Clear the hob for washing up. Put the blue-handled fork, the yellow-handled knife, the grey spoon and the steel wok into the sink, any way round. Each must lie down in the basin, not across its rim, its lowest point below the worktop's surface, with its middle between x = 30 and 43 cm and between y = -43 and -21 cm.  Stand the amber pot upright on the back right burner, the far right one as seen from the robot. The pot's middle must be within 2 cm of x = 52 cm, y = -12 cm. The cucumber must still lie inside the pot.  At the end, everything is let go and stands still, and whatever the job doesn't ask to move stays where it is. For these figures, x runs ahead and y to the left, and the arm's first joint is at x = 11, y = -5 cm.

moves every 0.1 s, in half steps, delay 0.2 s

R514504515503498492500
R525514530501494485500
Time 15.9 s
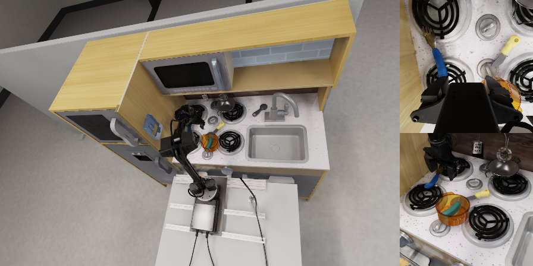C556 R439707386497599511403495522056

R539518550505486468500
R549526564508482454500
R549532571510480448474
R548534573511478445474
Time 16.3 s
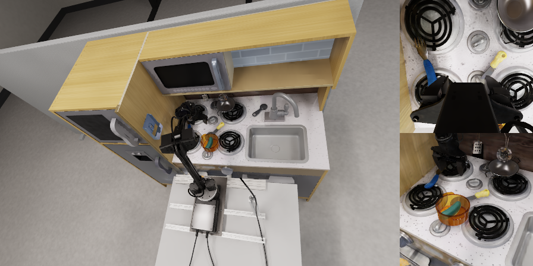C556 R445708393512598516402509516056

R545532565509480452485
R539532557505484463500
R527526544502490475500
R518524534501494485500
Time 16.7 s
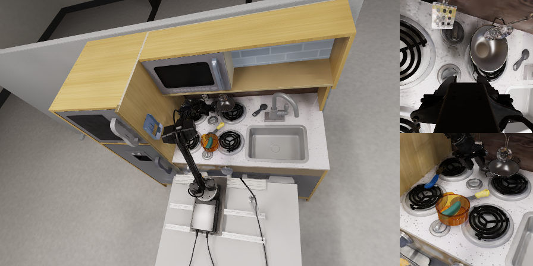C556 R457711407543586527410543507031

R507518517500496494500
R501512504
R498508499
R498508499
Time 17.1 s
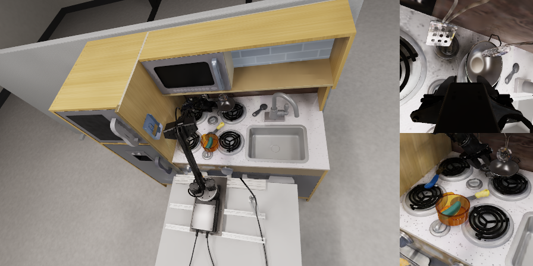C556 R460713413550581531414551503031

R498508499
R497508501
R498508499
R498506499
hold
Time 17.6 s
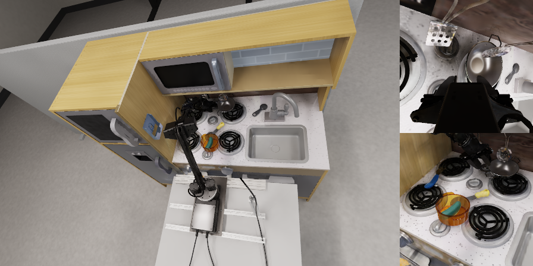C556 R460714413550581531414551503031

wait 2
R504510512498500499500
R509518522496502501500
R513524528497500501500
R519526524
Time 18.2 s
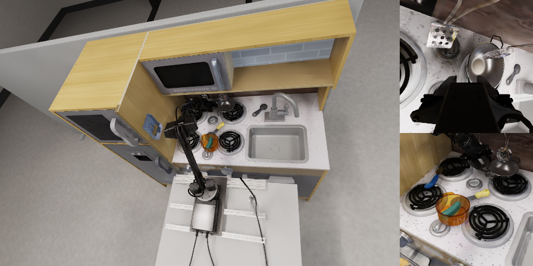C556 R460715414550581531414551504031

R518520515499500497500
R516516510
R507510505498498499469
R506502502500498500469
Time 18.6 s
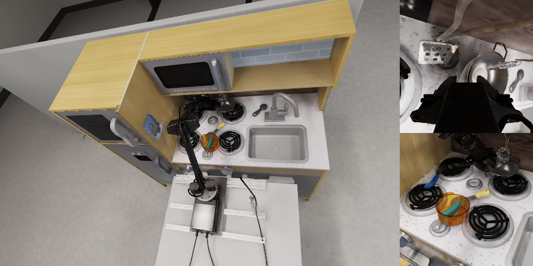C556 R463719418550581530414551504031

R501498503500500500483
hold
hold
hold
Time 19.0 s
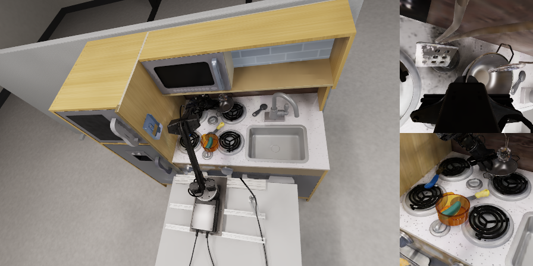C556 R463720419550581530414551504005

R492486493
R484474486
R478468484
R479458486
R479472493
R485486495
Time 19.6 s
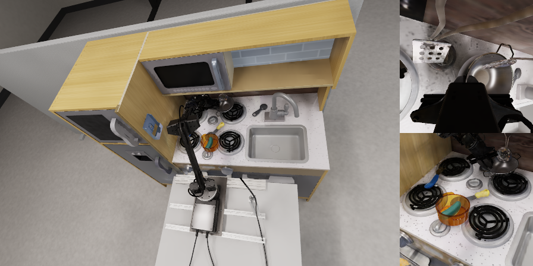C556 R463717418551581530415552505005

R493494495
R495496496
R495494496
R495494496
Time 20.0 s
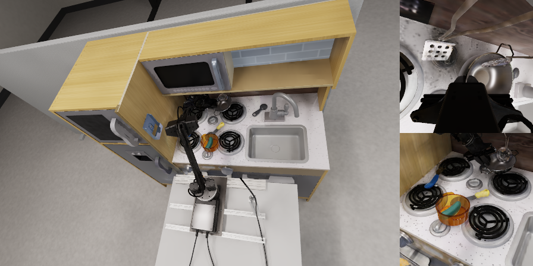C556 R461715417551581530415552505005

R494494498
R496496499
hold
hold
hold
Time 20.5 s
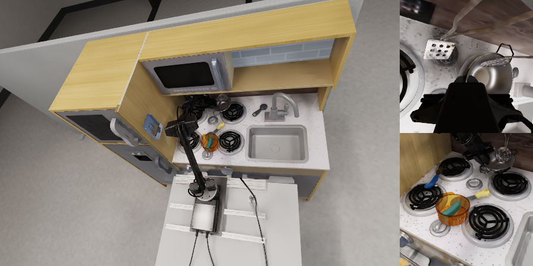C556 R461714417551581530415552504005

hold
R508514503498492499496
R517528506495484496496
R518530504493482495496
R515530501489482494496
R506528489476492496496
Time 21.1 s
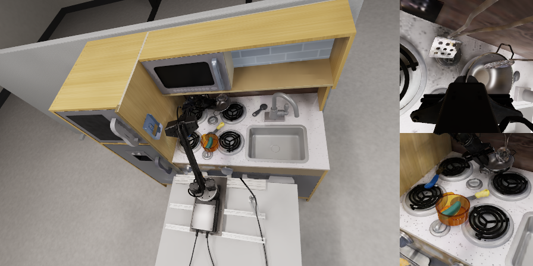C556 R460716417549581533415552497005

R499520480467504499496
R495512477470512500496
R495504483478510501496
R497498478487512502496
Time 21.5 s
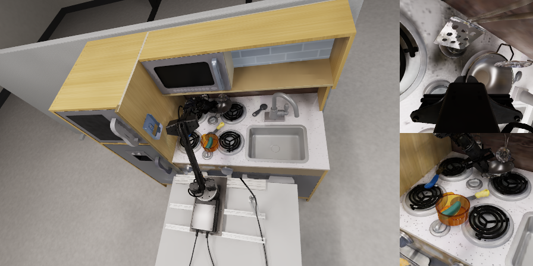C556 R461720414550584519417553484005

R498492476497512501496
R499490474510510501496
R499488474518510502496
R511480468531512503496
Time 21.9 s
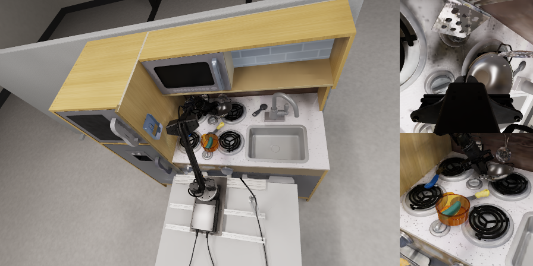C556 R461720409550586509415551485005

R526476463542516502496
R554468443533520503496
R578462430522522504496
R608466424513530507496
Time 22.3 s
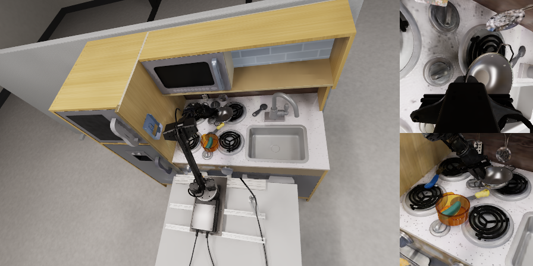C556 R462717401549584521413550503005

R621472422506532508496
R628486427504532508496
R632494428504534508496
R636512436502534507496
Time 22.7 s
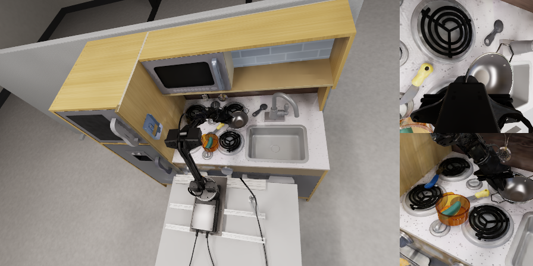C556 R481711387550585518414547520005

R640524442502532507496
R638538447502530507496
R634554452500528506496
R609564463501522504496
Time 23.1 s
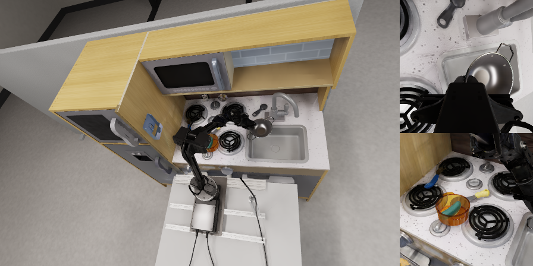C556 R505713375548587510417542535005

R585572471501516503496
R554582481499510502496
R533588486499506502496
R518576492
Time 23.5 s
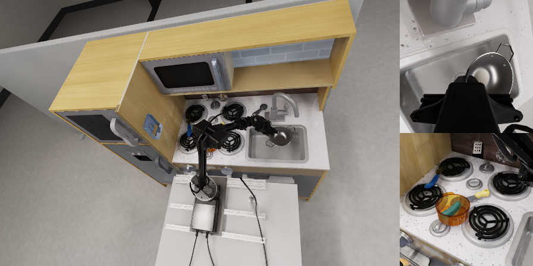C556 R523725370547588505420540545005

R508560494
R508542496
R505532498
R506522500
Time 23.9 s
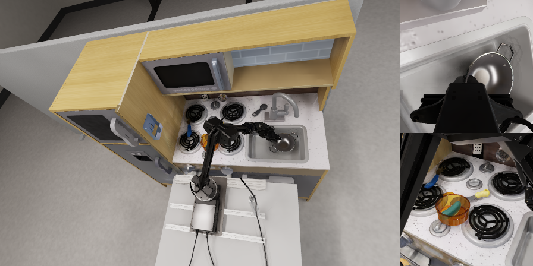C556 R526736369546589503420540546005

R506518500
R507512498502502501518
R507506498502502501518
R506506500504502501514
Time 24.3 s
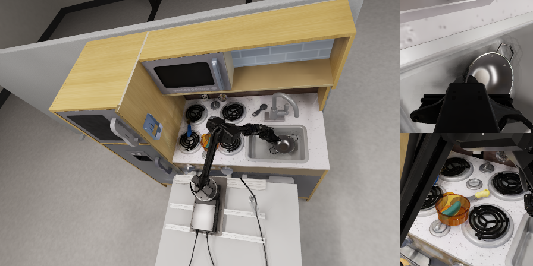C556 R526741368546589503420540546006

R506506500
R507504498
R505504498
R503506497
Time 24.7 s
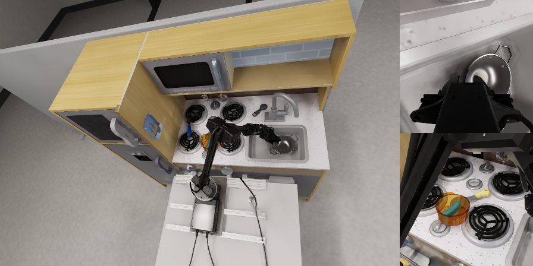C556 R526741369546588504421540546021

R503504499
hold
hold
hold
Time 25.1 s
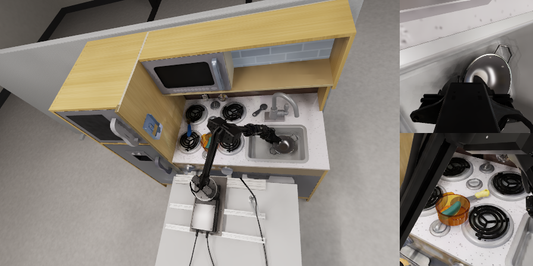C556 R527741369546589504421539546021

hold
R487480500
R477458500498500499500
R463444504
R454436505498500499500
R422428515499502508500
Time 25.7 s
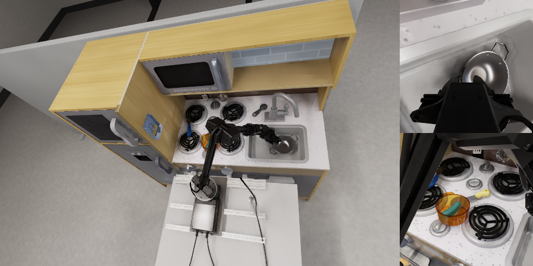C556 R525738368546589503422539549021

R399422521500506517500
R383420535505508523511
R378422545506510525511
R369440551504512529517
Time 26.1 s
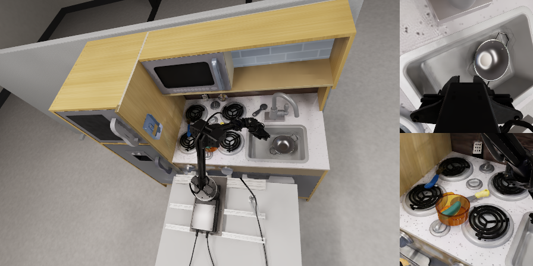C556 R511725370538593501422531554024

R365454556504514531512
R367480563501514532507
R370498566499512532500
R392506559498508523500
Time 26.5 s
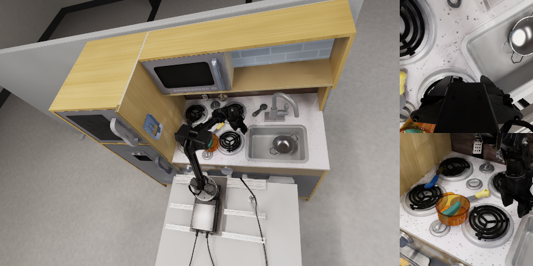C556 R486716378516599499425513564042

R410514549496502516500
R435508534497500509500
R450504522498500506500
R469500510
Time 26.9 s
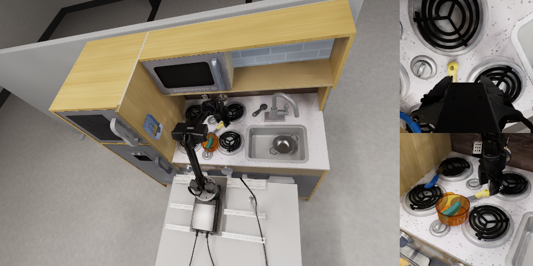C556 R469716389502600500428502569043

R482500502
R490500499
R492500497
R491502497
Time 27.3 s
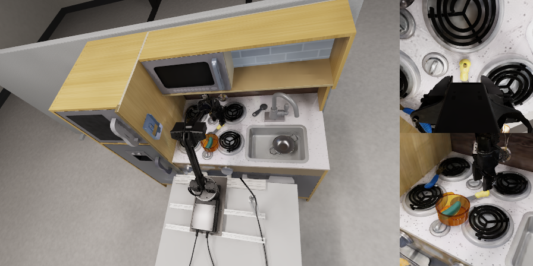C556 R464716392501600501428500570043

R491502497
R494500498
R494500500
hold
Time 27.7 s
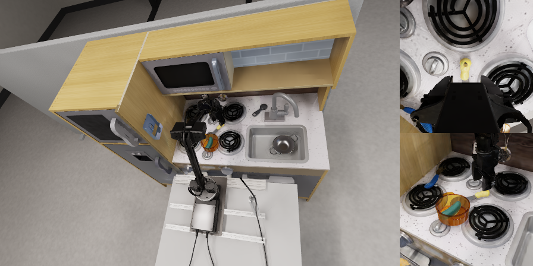C556 R464716392500600500428500570043

hold
hold
hold
R500514500
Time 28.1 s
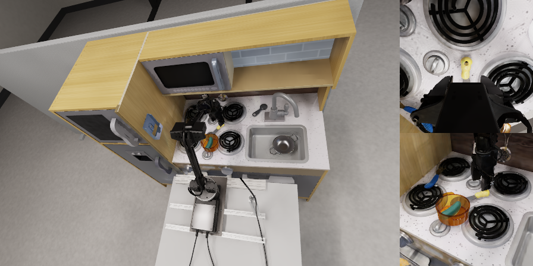C556 R463716392500600500428500569043

R501532498
R501544498
R501548496
R500544494
R499538496
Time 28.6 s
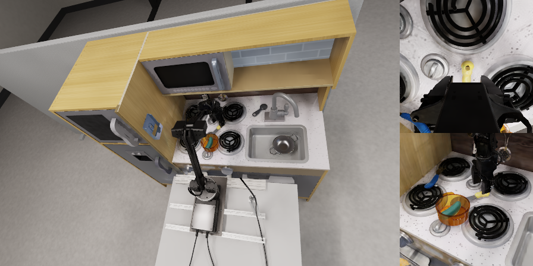C556 R463721393500600500428500570043

R501526498
R499522496
R501512496500498500460
R501506498500498500460
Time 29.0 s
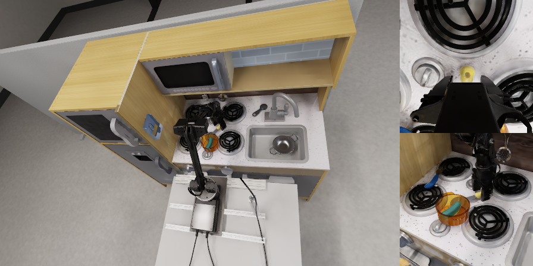C556 R463727393500600499428500570043

R499504497500498500471
R501504498500500500480
R501502498502498501480
R501504498500498500480
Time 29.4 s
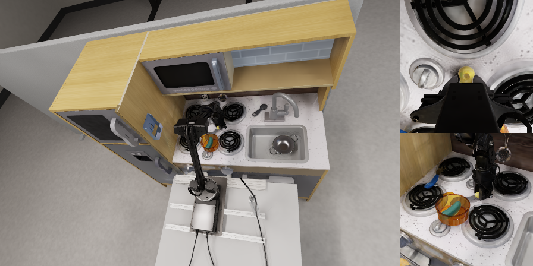C556 R463728392500600499428500570021

R501488503503500499490
R501470504
R501460503
R501452503
R502452505
R502456505
R501470504
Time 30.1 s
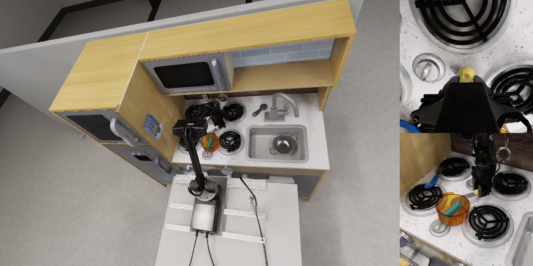C556 R463724391499600498428501570021

R502482505
R502488505
R503490503
R502492501
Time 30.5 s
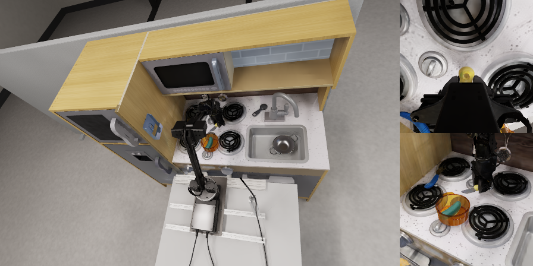C556 R463720392499600499428500570021

R501490503
R501492503
R501494503
hold
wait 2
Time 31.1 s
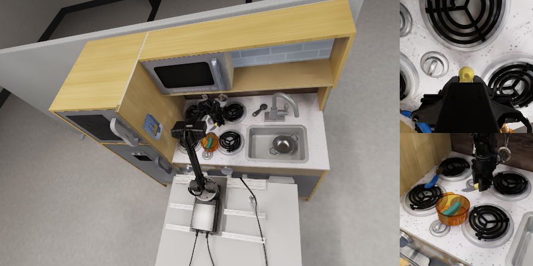C556 R463719392499600499428500570021

hold
R522502493
R540504484
R570504472497502501490
R599504461497506503490
R620512450498512499490
R630520440499518496490
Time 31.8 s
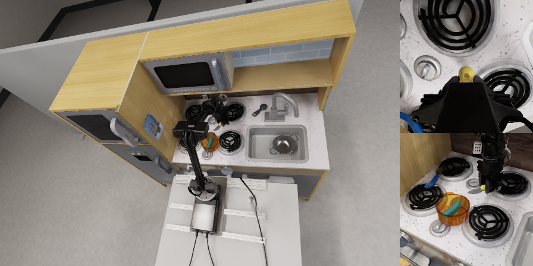C556 R470718390499600500426500568021

R632522439502522494490
R632524439505524491490
R615536441505522491490
R597546443505522491490
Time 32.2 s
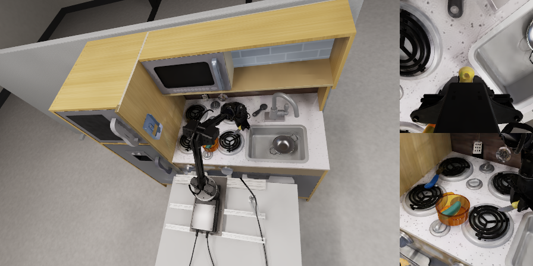C556 R494720381502600502434500575021

R565558455503518492490
R544566467502514494490
R517576476501512496490
R502584482501510498490
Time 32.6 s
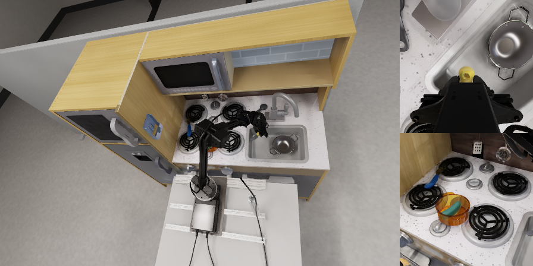C556 R511726374510599507444500583021

R494574487500506500490
R491560490
R496542494497504501490
R499532496500502500490
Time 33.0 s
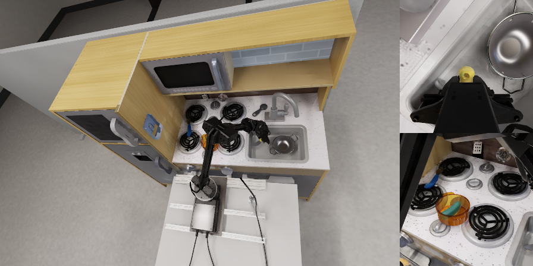C556 R512739373514599509447499585021

R501526496
R498524495
R498518493497502501514
R498512495497502501514
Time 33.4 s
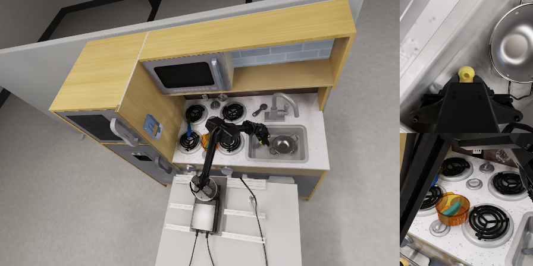C556 R512744372514599509448500585021

R496512492497500501512
R498510493
R500508494
R499508496
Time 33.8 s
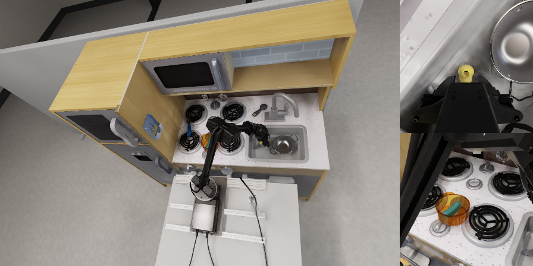C556 R512745372514599508448500586033

R499506497
R499504497
hold
hold
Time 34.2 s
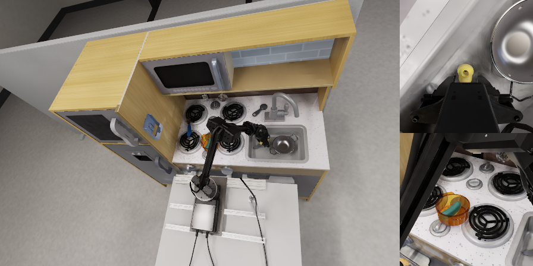C556 R512745372513599508448500585033

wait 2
R496480499
R493462495499500502500
R488434498
R489408502504500499500
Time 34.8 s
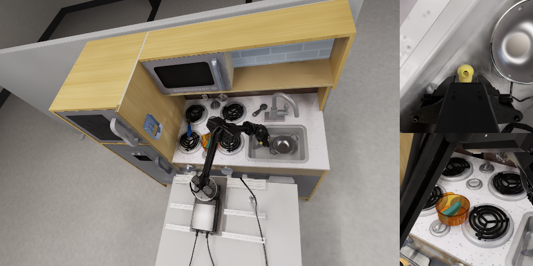C556 R512745371513599508448500585033

R489406517509498493500
R489416530508496488500
R485432559511494487508
R482442581512490483508
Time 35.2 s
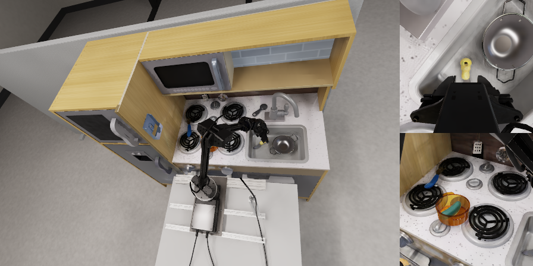C556 R511730372516598510449499586033

R485462601511490483506
R487476614511488483500
R491490603507488486500
R490504581501492490500
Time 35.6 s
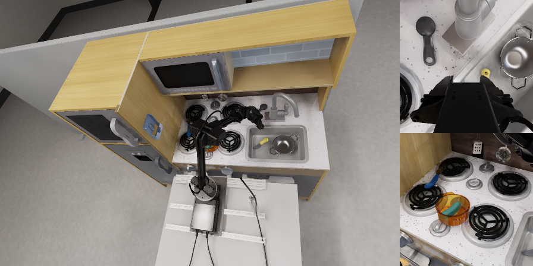C556 R509720387526595518446499584041

R494504557501496496500
R497500544
R496500522
R497500509
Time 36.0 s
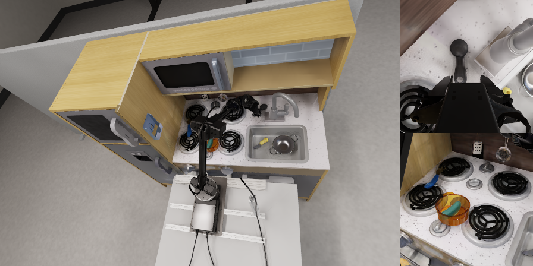C556 R509720402532592522442500582042

R493498502
R495498502
R496498501
R496496501
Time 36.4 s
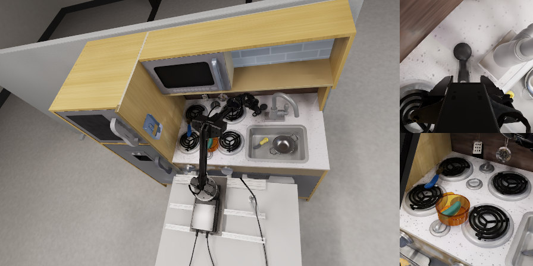C556 R509720404532592522442500582042

R495496502
R497498501
hold
hold
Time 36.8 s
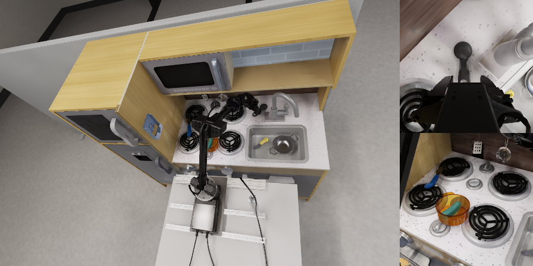C556 R509720404531593522442501581042

hold
R509510503501500498500
R519522507503500497500
R518532509
R517540506
R514532503
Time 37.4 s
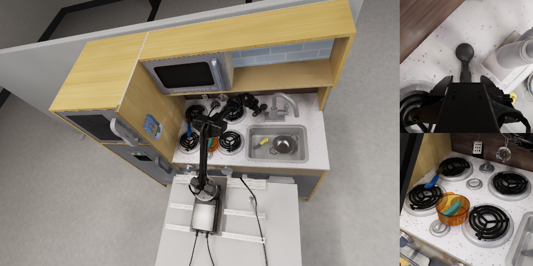C556 R509722405531592523442500581042

R512526502
R511518500
R510516497
R508510494500502500460
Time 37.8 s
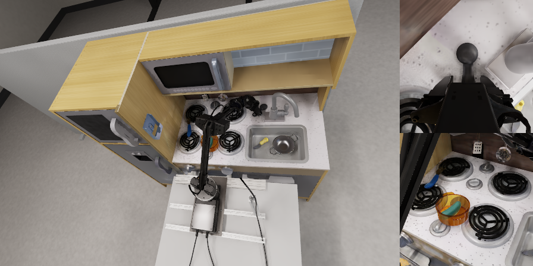C556 R510727407531592523441500581042

R508510494500502500460
R506508494500502500472
R506510494498502499478
R506508494500502500478
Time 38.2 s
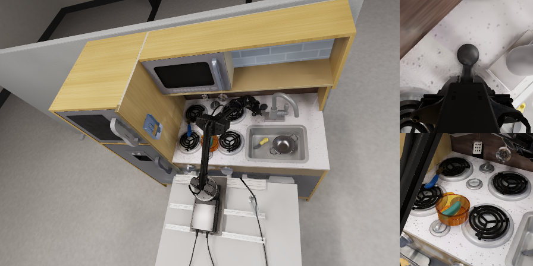C556 R510728407531592523441500581023

R506508494500502500478
R498490495
R489472494499500502490
R486462493
